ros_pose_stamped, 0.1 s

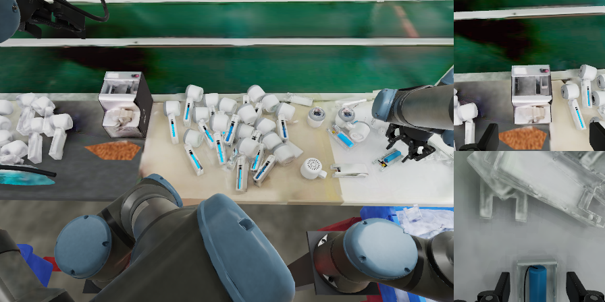R 333 -554 20, -8 -5 -100, -86 -50 9, 58. L 376 350 428, 49 -1 -87, -2 -100 0, 88. Camera -99 7 764, 51 1 -86, 1 -100 0
right_pose: {position: {x: 0.3327, y: -0.5542, z: 0.0198}, orientation: {x: 0.867, y: -0.497, z: -0.023, w: 0.039}}
right_gripper: {position: 0.0576}
left_pose: {position: {x: 0.3760, y: 0.3500, z: 0.4280}, orientation: {x: 0.967, y: -0.008, z: 0.255, w: 0.003}}
left_gripper: {position: 0.0876}

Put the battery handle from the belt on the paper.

right_pose: {position: {x: 0.3336, y: -0.5547, z: 0.0338}, orientation: {x: 0.867, y: -0.497, z: -0.022, w: 0.039}}
right_gripper: {position: 0.0579}
